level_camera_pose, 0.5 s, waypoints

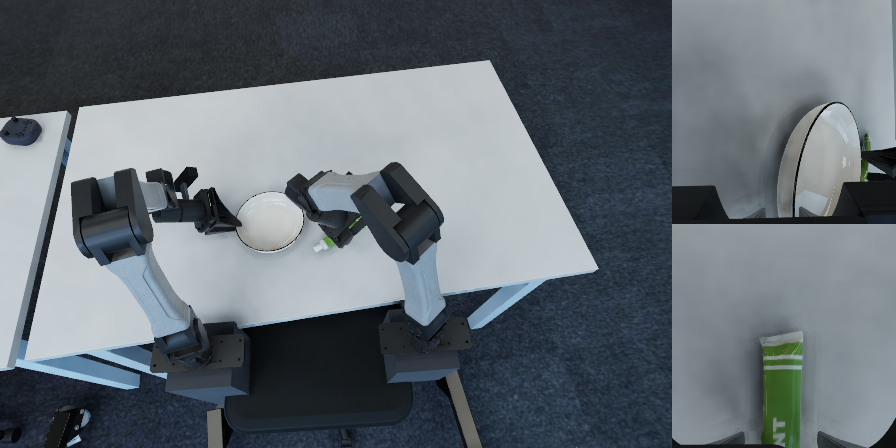R 6 893 459, 41 86 31, 59 0 -80, 62. L -269 887 477, 70 62 36, 66 -75 3, 29. Camera 916, 0 88 48, 100 0 0
R502723365541586531559500420062 L433722369570562536566425503029

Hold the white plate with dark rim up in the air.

R503726365543585530560498420046 L436723370569563534566425506020
